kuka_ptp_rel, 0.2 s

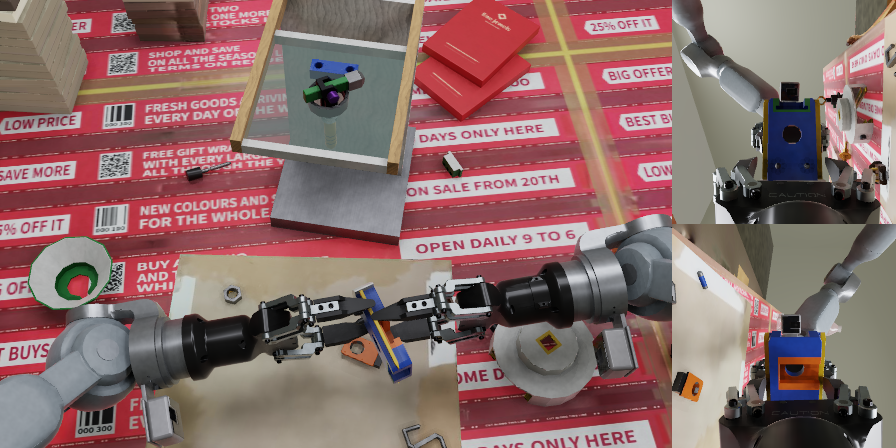R joints 42 39 -114 90 -46 33 60, 418 -56 134, -3 99 -10, -8 9 99, 64. L joints 5 -40 54 -90 50 -38 -39, 430 -44 134, 4 -99 10, 8 -9 -99, 76. Camera 126 24 840, 51 -6 -86, -11 -99 0

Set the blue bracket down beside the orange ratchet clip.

R: GRIP(49.4)
L: PTP_REL {A1 -0.34, A2 -0.18, A3 0.57, A4 -0.05, A5 -0.27, A6 0.36, A7 0.04}
L: GRIP(76.8)
